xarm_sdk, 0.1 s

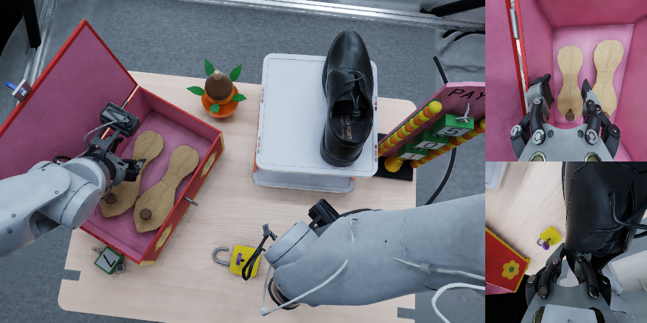R 235 -91 127, 1 -2 -100, -65 -76 1, 10. L 418 269 116, 50 -10 -86, -36 -93 -10, 53. Camera 230 0 943, 24 3 -97, 12 -99 0
right.set_servo_cartesian([235.4, -91.1, 127.0, 179.6, -0.9, -40.3])
right.set_gripper_position(71)
left.set_servo_cartesian([417.8, 268.5, 115.9, -173.3, -30.3, -24.8])
left.set_gripper_position(375)

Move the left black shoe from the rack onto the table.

right.set_servo_cartesian([241.1, -97.4, 117.8, 179.6, -0.7, -41.1])
right.set_gripper_position(0)
left.set_servo_cartesian([417.7, 268.5, 115.9, -173.4, -30.2, -24.8])
left.set_gripper_position(377)
